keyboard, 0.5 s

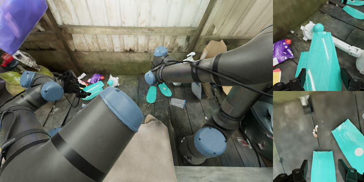R 145 710 587, 0 100 2, 97 0 -24, 66. L -316 615 452, 48 78 40, 63 2 -78, 75. Camera 765, 1 81 59, 100 -1 0

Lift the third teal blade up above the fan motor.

R> d2 f25 w10 l4 x1 L> a16 f23 w23 x14
